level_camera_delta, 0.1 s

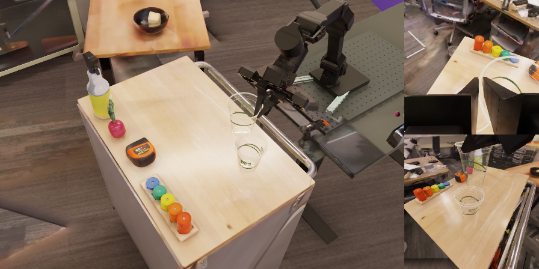R 144 681 644, -49 63 -60, -82 -11 56, 3. Camera 920, 0 76 65, 100 0 0

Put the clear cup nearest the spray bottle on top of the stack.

R512502490500497500497
